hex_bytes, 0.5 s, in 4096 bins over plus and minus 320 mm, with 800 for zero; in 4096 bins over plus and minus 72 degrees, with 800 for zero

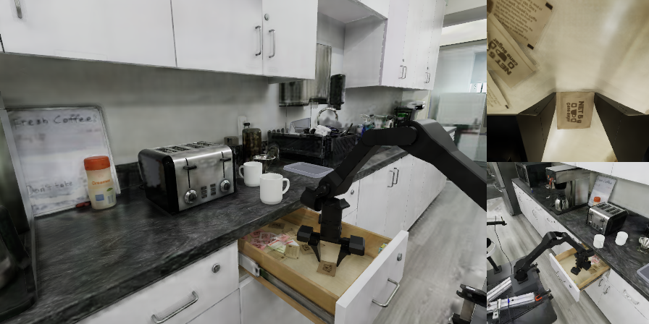R 247 468 632, 0 100 1, 89 1 -46, 47. Camera 325, -1 23 97, 100 3 0

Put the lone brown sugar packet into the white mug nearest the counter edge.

7F37F366782C8A8731884
